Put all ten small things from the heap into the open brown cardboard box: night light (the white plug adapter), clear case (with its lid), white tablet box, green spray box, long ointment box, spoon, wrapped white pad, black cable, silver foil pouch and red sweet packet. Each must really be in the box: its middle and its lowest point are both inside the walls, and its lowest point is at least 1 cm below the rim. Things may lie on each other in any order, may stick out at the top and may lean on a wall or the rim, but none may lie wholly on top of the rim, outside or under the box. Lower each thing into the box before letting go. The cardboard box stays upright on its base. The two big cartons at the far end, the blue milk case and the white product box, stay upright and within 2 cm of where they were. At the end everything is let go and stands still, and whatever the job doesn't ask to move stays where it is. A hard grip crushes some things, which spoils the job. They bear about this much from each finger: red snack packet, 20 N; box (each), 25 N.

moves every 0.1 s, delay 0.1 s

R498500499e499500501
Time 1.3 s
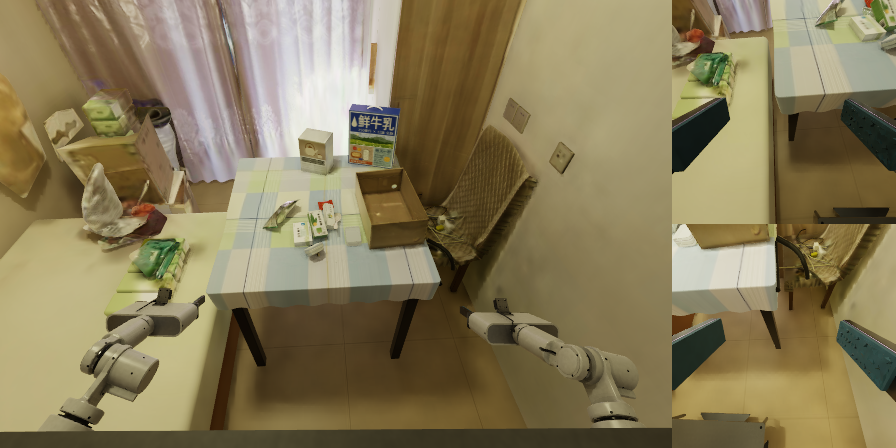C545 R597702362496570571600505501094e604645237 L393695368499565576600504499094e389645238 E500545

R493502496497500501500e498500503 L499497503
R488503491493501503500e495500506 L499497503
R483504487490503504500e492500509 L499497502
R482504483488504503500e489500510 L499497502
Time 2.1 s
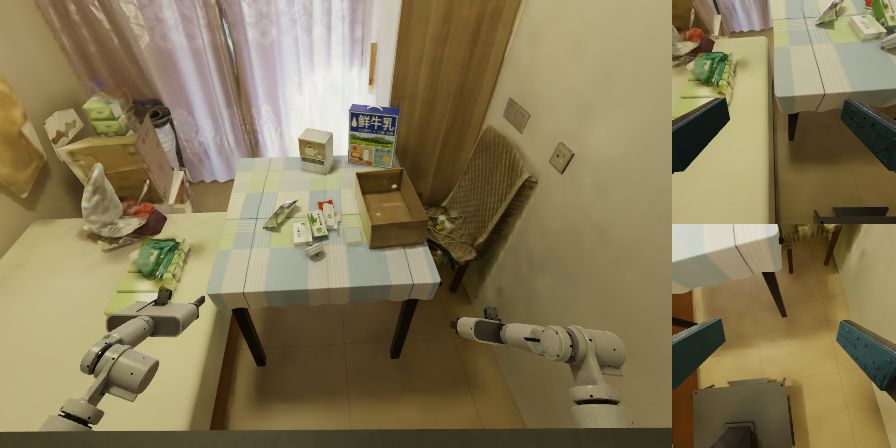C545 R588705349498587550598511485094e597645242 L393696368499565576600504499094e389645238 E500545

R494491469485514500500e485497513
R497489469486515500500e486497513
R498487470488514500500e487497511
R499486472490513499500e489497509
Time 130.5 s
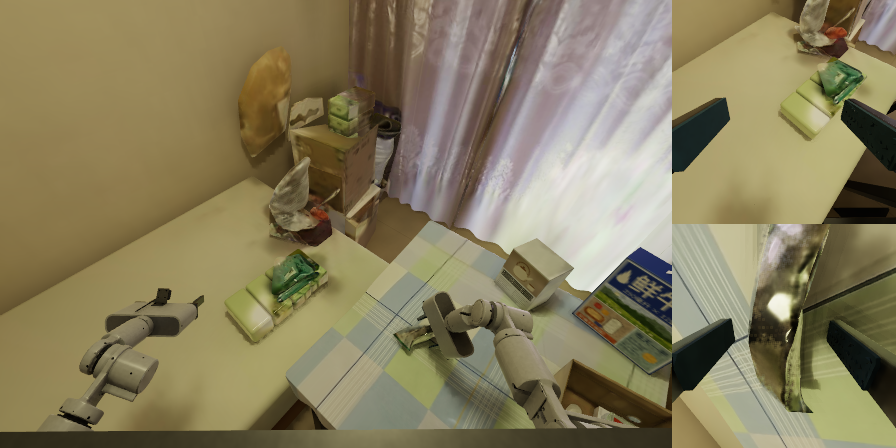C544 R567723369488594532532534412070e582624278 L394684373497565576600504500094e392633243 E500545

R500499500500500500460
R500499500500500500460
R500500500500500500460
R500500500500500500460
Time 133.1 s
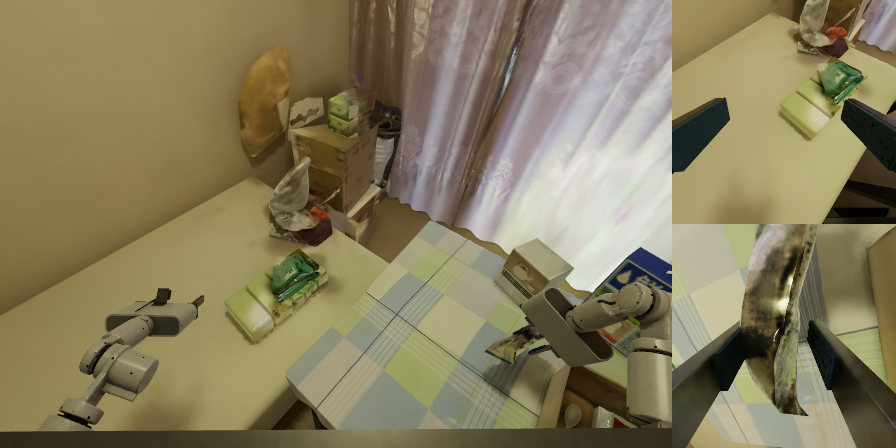C544 R623690346491597521551522417044e614629266 L394684373497565576600504500094e392633243 E500545

R525471475499489496490e525496490
R514482485499493498490e515497494
R505493494e506498498
R501498499
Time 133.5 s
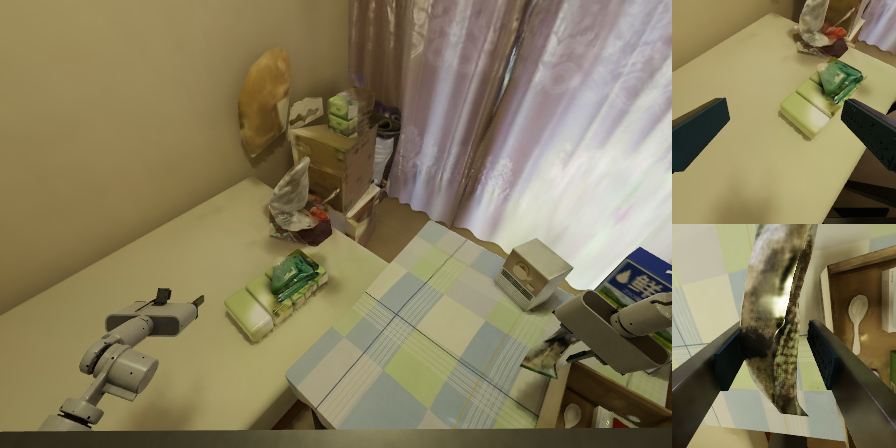C544 R633680338493598518562519423044e624628263 L394684373497565576600504500094e392633243 E500545

hold
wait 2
R507502477497497499490e505501487
R522503427489490497490e517502462
R532499390482485496490e526499444
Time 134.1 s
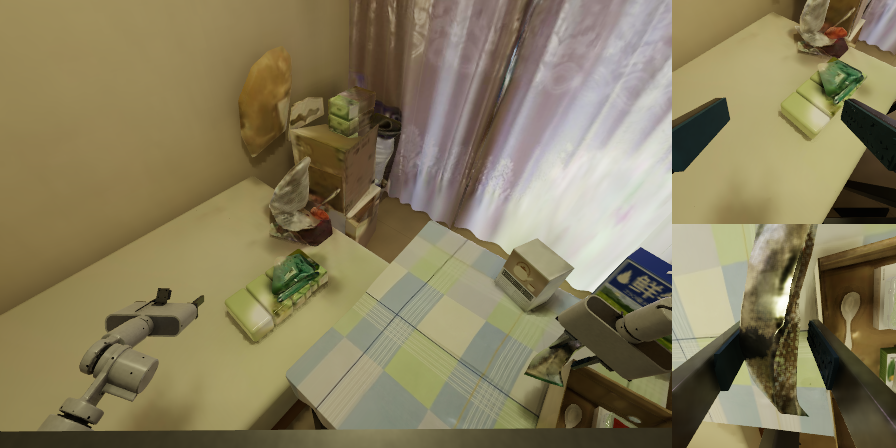C544 R635680329493599513566515426044e626628259 L394684373497565576600504501094e392633243 E500545

R525495408485487497490e522496454
R511496459493494498490e510497478
R503499492
hold
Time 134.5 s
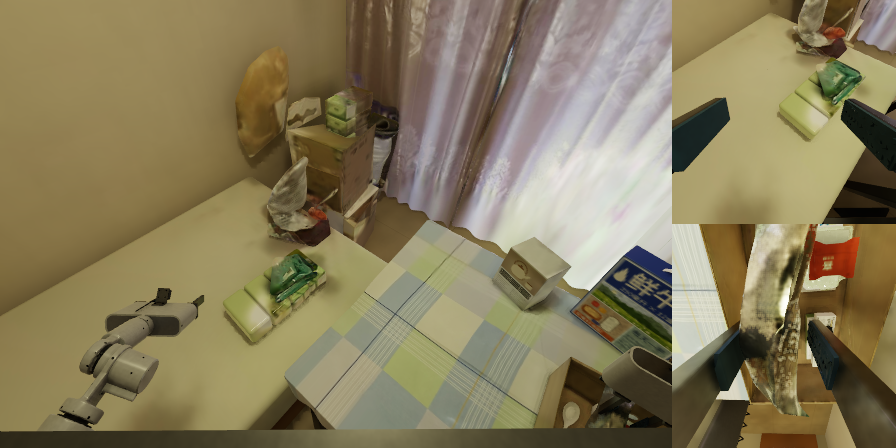C544 R644679301496600497576501435044e633628244 L394684373497565576600504500094e392633243 E500545

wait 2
R500504503501500501490e498500499
R499516509503499504490e494502497
R499530514506497507490e489504495
R500543516508497508490e484506494
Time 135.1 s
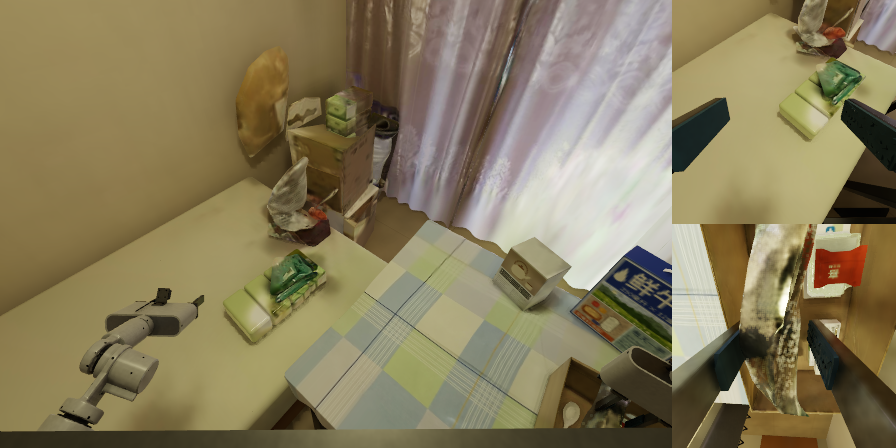C544 R644684304493600500577505437044e632628244 L394684373497565576600504500094e392633243 E500545

R500551513508498508490e482506493
R500554508508499507490e482506494
R500551503507500504490e483505494
R499542499505500502490e487503495
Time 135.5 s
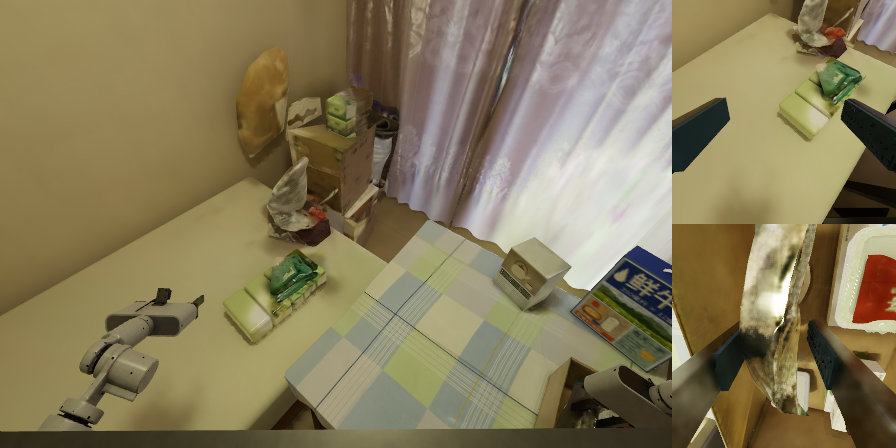C544 R644705308483598511578520441044e626631241 L394684373497565576600504500094e392633243 E500545

R499526497e492502497
R499509498e497500499
hold
hold
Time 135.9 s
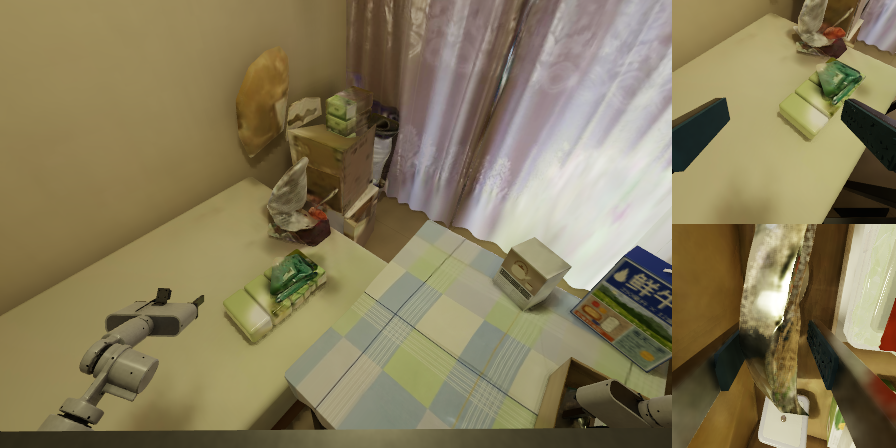C544 R645715307482597514578523441044e622632240 L394684373497565576600504500094e392633243 E500545

hold
hold
R500501500500500501514
R500502500500500501513
R500495500500500500510
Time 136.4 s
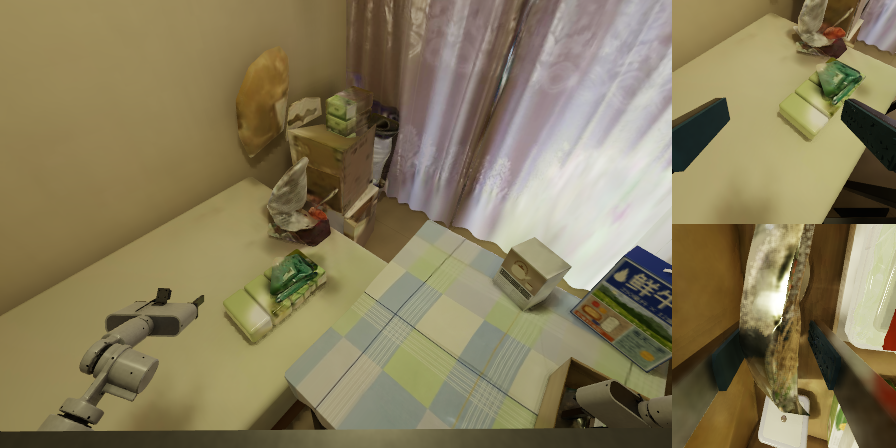C544 R644715307481597514577524441051e622632240 L394684373497565576600504500094e392633243 E500545

R500488501
R500486500
R500486500
R500488500
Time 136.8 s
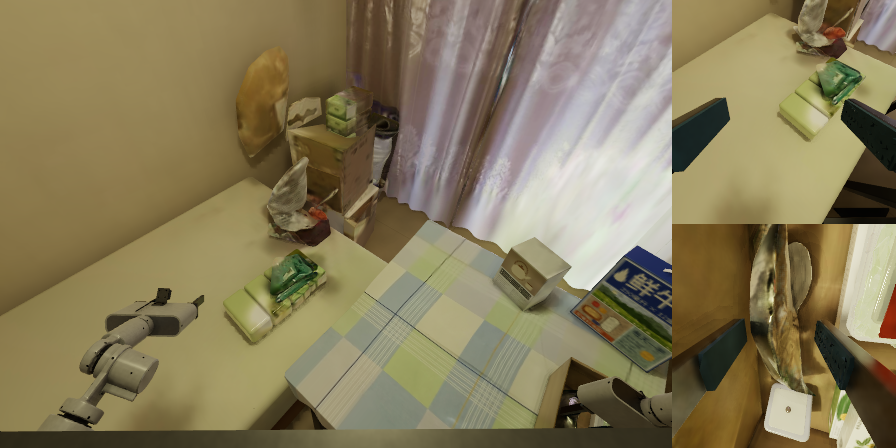C544 R643711308481597514578524442056e623632239 L394684373497565576600504500094e392633243 E500545

R501494500
hold
hold
hold
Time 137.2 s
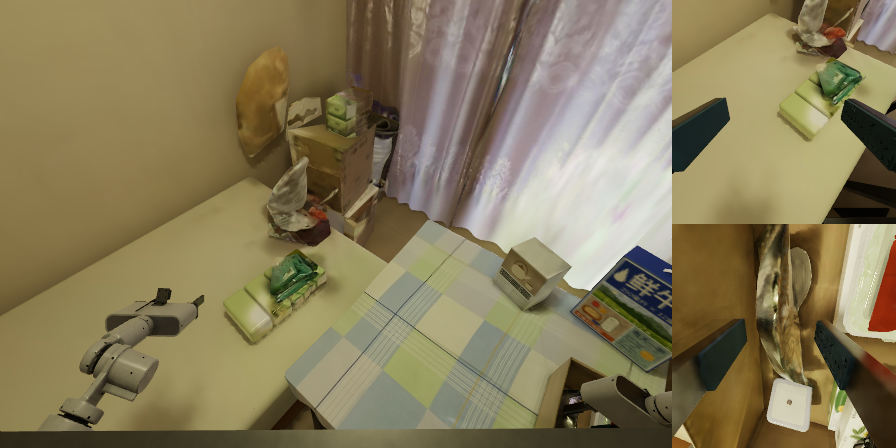C544 R644709308481597514578524442056e624631239 L394684373497565576600504500094e392633243 E500545

hold
R501493502499500499500e503499502
R506476507497499497500e512496509
R514457511495497494500e523492518
R520445510493498491500e530487523
R522442505492500488500e531485523
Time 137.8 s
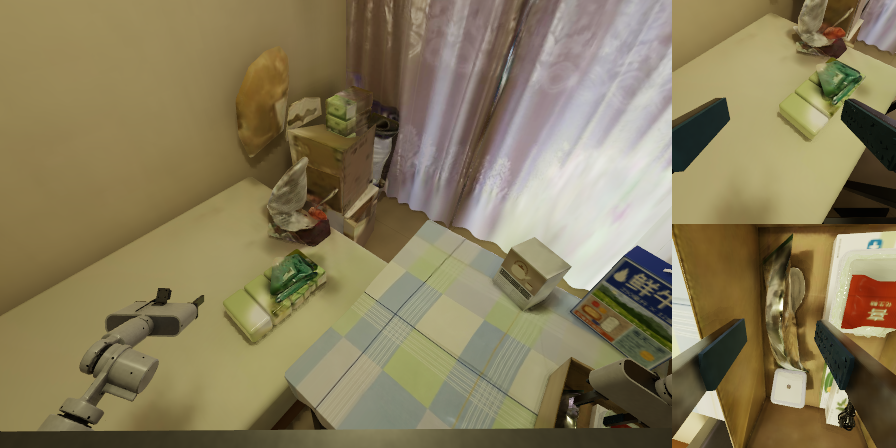C544 R647696310487599508580516441056e629629244 L394684373497565576600504500094e392633243 E500545

R520449501493501488500e527485520
R513467499496501492500e517490513
R506486499498501497500e507495506
R501497500
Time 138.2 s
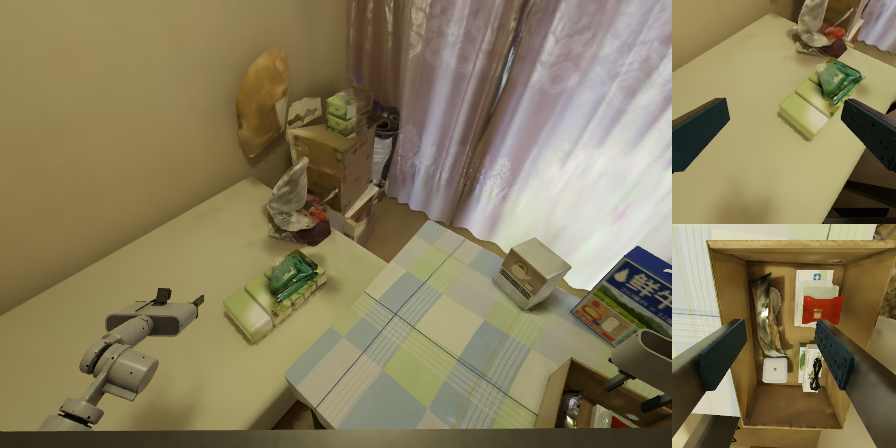C544 R654679311500600501580500440056e639625251 L394684373497565576600504500094e392633243 E500545

hold
hold
hold
hold
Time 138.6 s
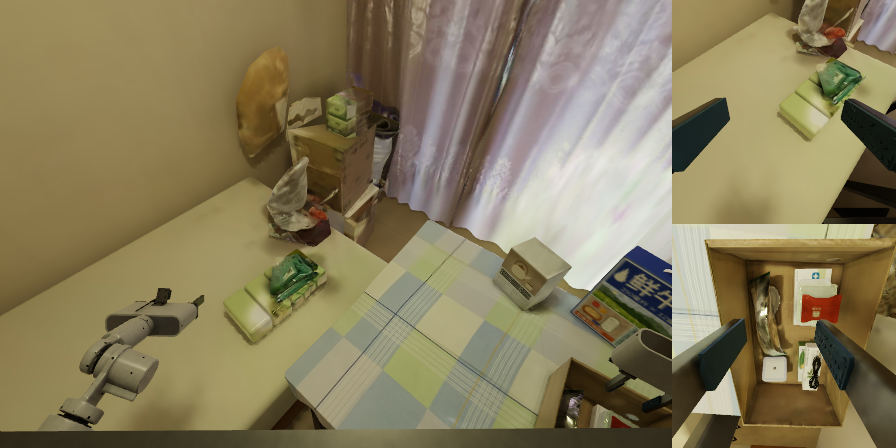C544 R654678311501600500580500440056e639624251 L394684373497565576600504500094e392633243 E500545

hold
hold
hold
hold
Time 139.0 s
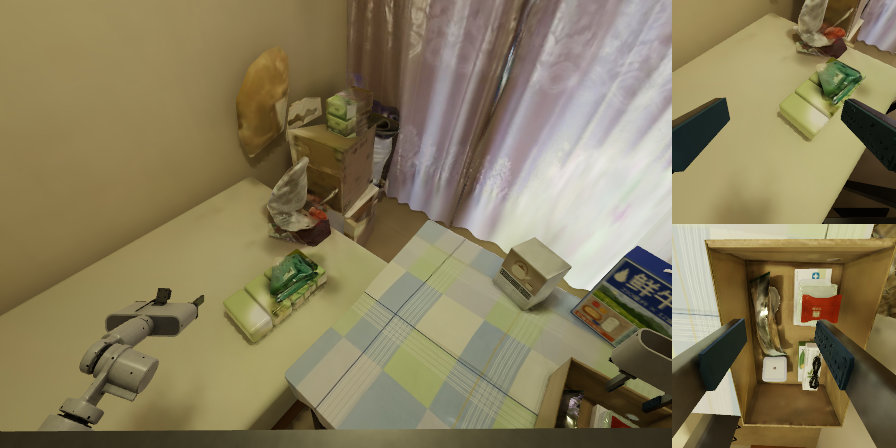C544 R654678311501600500580500440056e639624251 L394684373497565576600504500094e392633243 E500545

hold
hold
hold
hold
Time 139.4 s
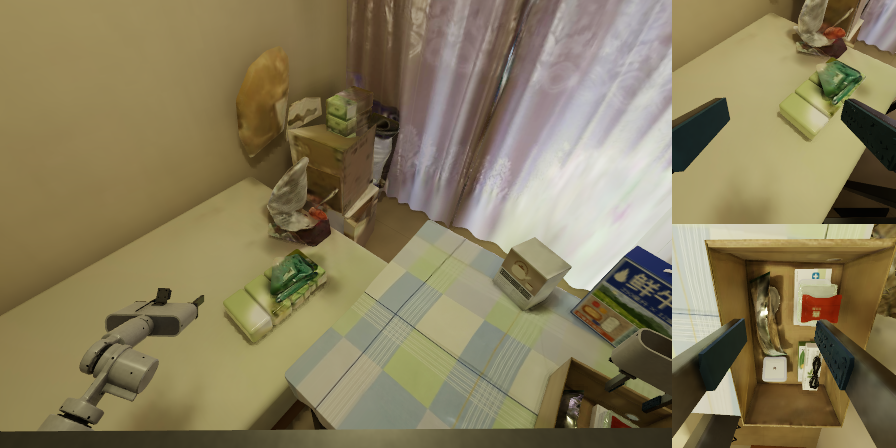C544 R654678311501600500580500440056e639624251 L394684373497565576600504500094e392633243 E500545

hold
hold
hold
hold
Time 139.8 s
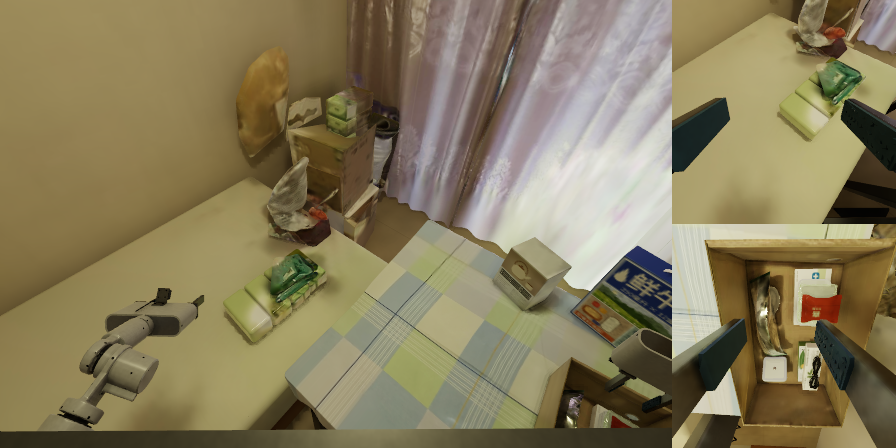C544 R654678311501600500580500440056e639624251 L394684373497565576600504500094e392633243 E500545

done
